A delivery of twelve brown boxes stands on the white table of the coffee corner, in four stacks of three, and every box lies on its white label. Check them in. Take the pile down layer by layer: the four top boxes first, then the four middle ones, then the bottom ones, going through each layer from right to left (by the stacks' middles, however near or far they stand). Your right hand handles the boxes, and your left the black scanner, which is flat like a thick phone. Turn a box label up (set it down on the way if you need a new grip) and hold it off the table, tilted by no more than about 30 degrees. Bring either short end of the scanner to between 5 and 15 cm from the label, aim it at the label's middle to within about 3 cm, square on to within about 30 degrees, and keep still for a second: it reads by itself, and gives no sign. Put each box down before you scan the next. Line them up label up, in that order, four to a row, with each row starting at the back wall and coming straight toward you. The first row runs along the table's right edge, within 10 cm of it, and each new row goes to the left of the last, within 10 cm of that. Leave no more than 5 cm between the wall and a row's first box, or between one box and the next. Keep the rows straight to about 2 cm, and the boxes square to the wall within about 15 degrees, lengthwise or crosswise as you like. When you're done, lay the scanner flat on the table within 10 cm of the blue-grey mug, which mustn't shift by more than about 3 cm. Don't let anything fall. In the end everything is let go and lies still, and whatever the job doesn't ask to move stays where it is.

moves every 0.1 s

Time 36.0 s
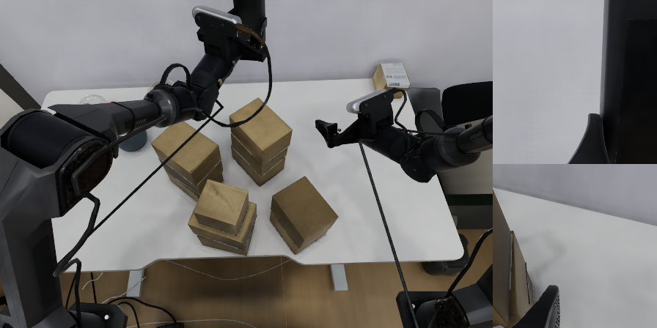C561 R547641357454544577587506549099 L501597388546491588589500454062

R465487473503493500500
R466488473503493500500
R466488473504494501500
R465489473504494501500
R476491482503496501500
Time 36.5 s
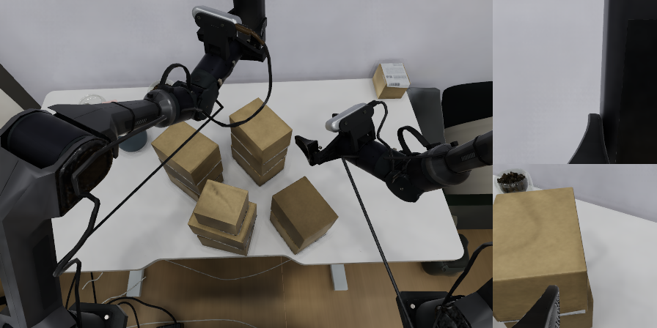C561 R534637346447542574582504557099 L501597388546491588589500454062

R479492484504497501500
R480492484504498501500
R479493484504497501500
R485494489503498501500
R488494491503498500500
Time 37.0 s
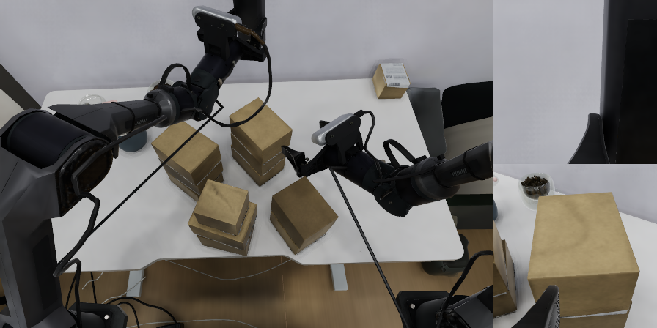C561 R527636340445540573581503559099 L501597388546491588589500454062

R489494491503499500500
R489495491503499500500
R489496492503499501500
R491496493503499501500
R492496493503499501500
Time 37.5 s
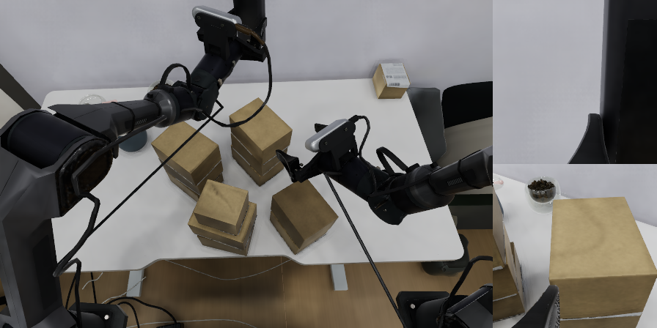C561 R524635337444538574580501560099 L501597388546491588589500454062

R492496493503498500500
R492496493
R494497496
R496497498
R497497499
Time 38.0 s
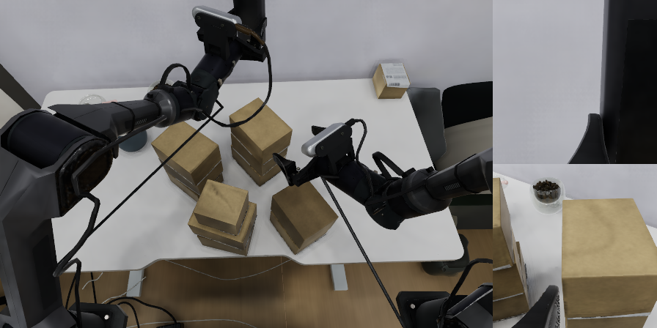C561 R522634335444537574580500560099 L501597388546491588589500454062

R497497499
R497497499
R498498499
R498498499
R499499499
hold
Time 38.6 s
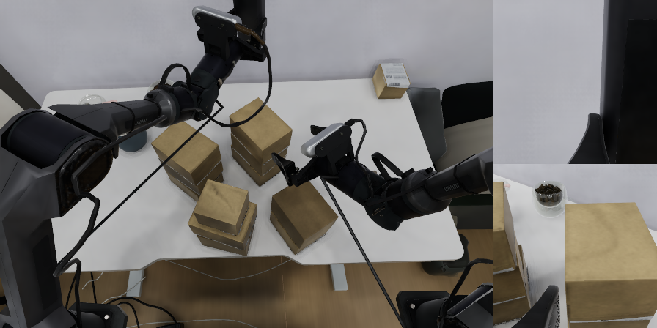C561 R521634335443536574579500561099 L501597388546491588589501454062

hold
hold
R493508508
R486515516
R481521524
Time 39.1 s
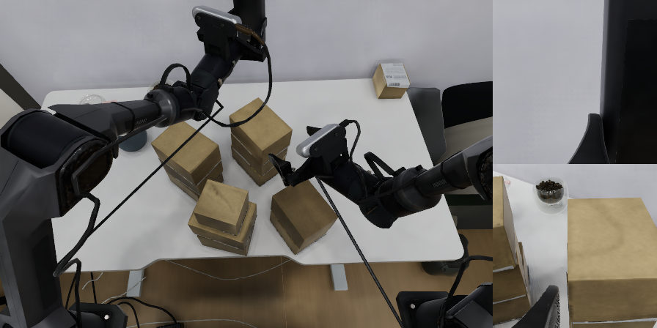C561 R519637337443537574579500561099 L501597388546491588589501454062

R480522527
R480522528
R480523527
R480523527
R481523527
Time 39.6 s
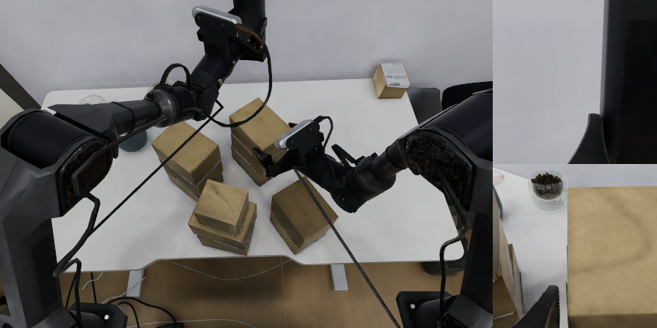C561 R511647347443537574579500561099 L501597388546491588589501454062

R487515519
R494507510
R497503505500500501461
R498502503500500500461
R499501503500500500476
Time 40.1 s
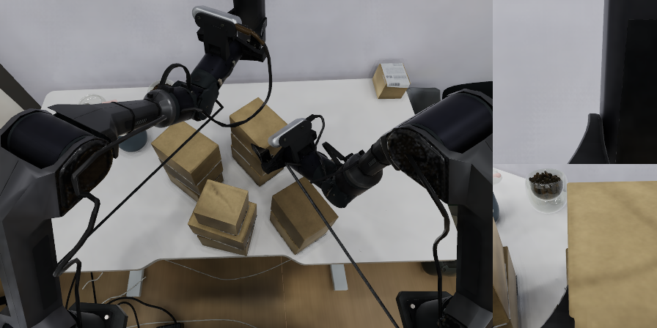C561 R509649350443536574579500561078 L501597388546491588589501454062

R499501503500500501483
R499501503500500501484
R499501502500500500484
hold
R502488501499500498490
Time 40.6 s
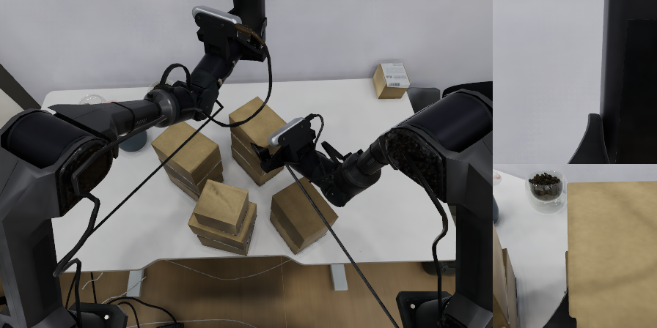C561 R508649350443536574579499561077 L501597388546491588589501454062

R505476501499500497490
R515470502498501490490
R525466502498502485490
R534470500497501480490
R539475496496501479490
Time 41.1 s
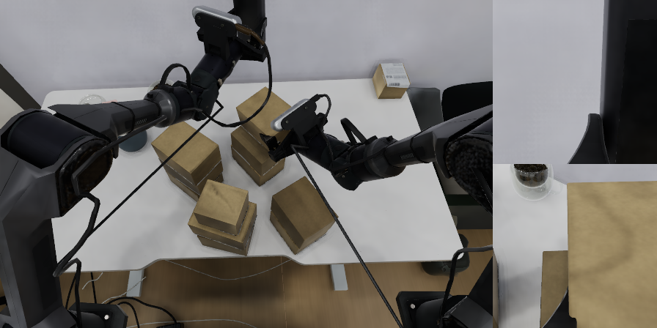C561 R516640351451549572579488561077 L501597388546491588589501454062

R541480494495501479490
R542481492495501479490
R542483493494500479490
R543484495494499479490
R541487498494498480490
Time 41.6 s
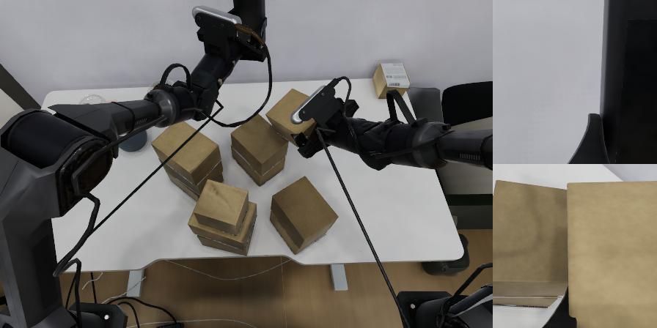C561 R533636348469568566572472563077 L501597388546491588589501454062

R538489500493496480490
R533496498491495481490
R529501496489493482490
R526505492487493484490
R524508490485494485490
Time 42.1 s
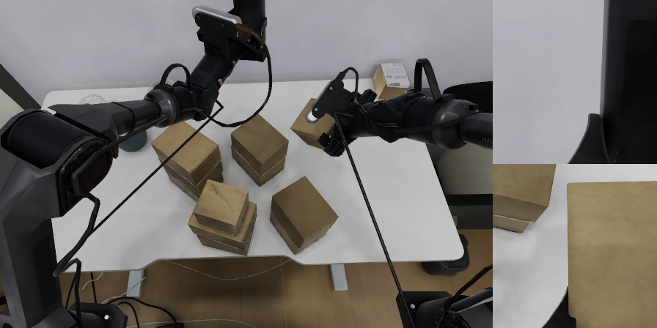C561 R545637347484584552557465574078 L501597388546491588589501454062

R523513489483495486490
R524517488483495486490
R526519490483494485490
R527521491483494484490
R528522493483494484490
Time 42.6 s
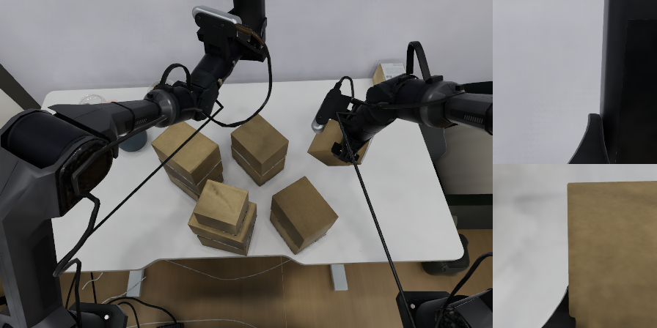C561 R554646342499596529546475585078 L501597388546491588589501454062

R528524494483494484490
R528524493482493483490
R528524493482493483490
R529523492482493483490
R529523491482494483490
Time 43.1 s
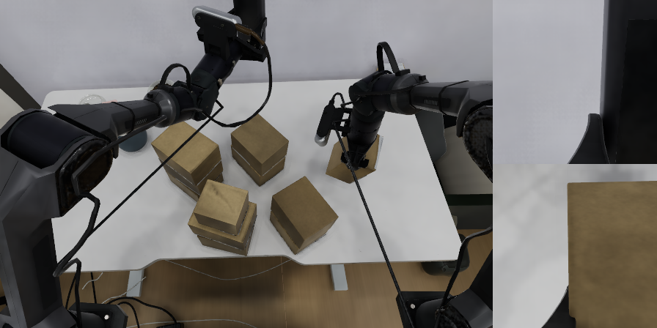C561 R563657340519598506534488593078 L501597388546491588589501454062

R527522491483494485490
R524519492486495487490
R520515494489496489490
R515507496493497492490
R511505497496498495490
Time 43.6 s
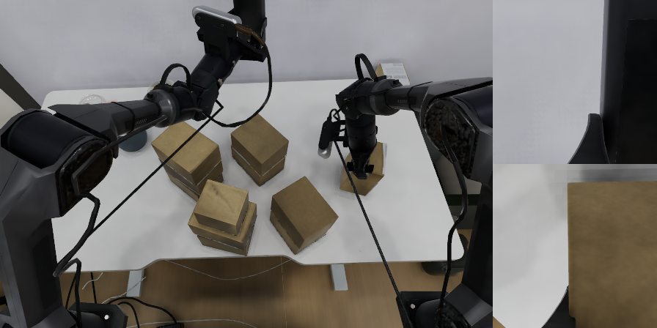C561 R570666339532594493527498596078 L501597388546491588589501454062

R508505497497499497490
R506506498498500497490
R506506499
R506504500
R505504500
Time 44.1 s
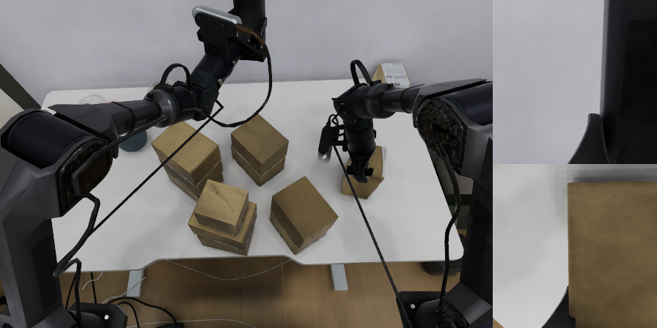C561 R570669338534594491526500597078 L501597388546491588589501454062

R504504500
R504504500
R505502499
R504499499
R504497499
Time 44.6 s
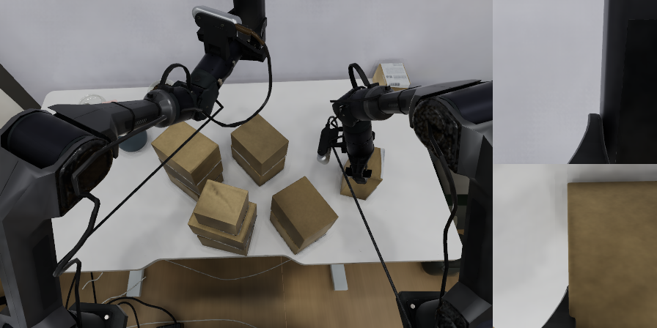C561 R570671338534594492526499596078 L501597388546491588589501454062

R504497499
R504497499
R504497499
R504497499
R503498498
R503498498
R502498498
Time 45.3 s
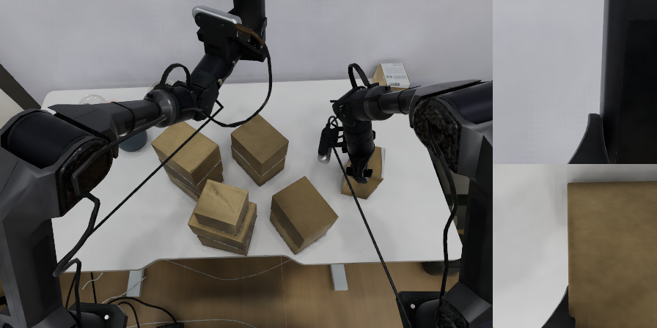C561 R571671339535593492526499597078 L501597388546491588589501454062

R502499498
R502499498
R501499499
hold
hold
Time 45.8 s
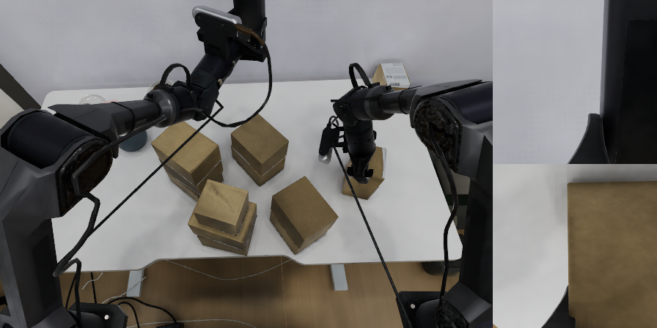C561 R571671338535593492526499596078 L501597388546491588589501454062

R500500499500500500523
R500500499500500500523
R500500500500500500516
hold
hold
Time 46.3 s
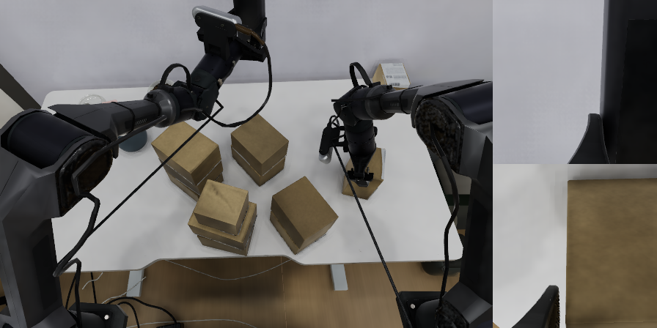C561 R572670338535593492526499596099 L501597388546491588589501454062

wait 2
R498487500
R496472500
R495460501
R492455503
R492465501500506504500
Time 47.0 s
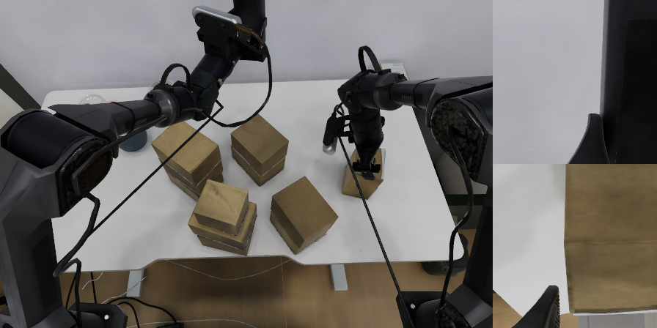C561 R572658338537593491528498596099 L501597388546491588589501454062

R494475498500514505500
R495488497501520507500
R498495497501524507500
R499498498502525507500
R498499498502526507500
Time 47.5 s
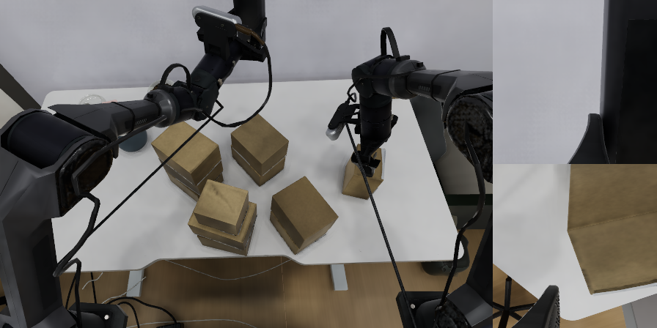C561 R572655336527595482553501585099 L501597388546491588589501454062

R497500499501526507500
R497501500501526506500
R497501500501526506500
R497503499500526506500
R498504499500526506500
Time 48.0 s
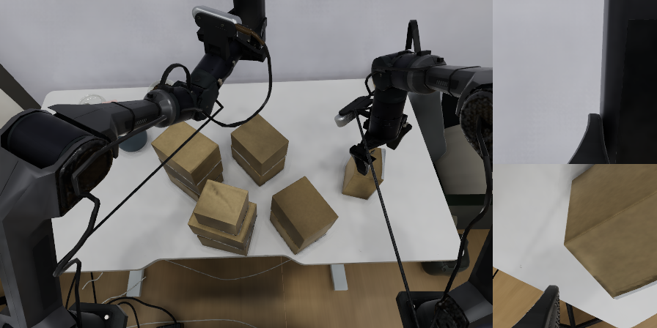C561 R573655334513596476579504561099 L501597388546491588589501454062

R498504499499526506500
R498503499499526506500
R498503499499526506500
R497503499499526506500
R498503498498526506500
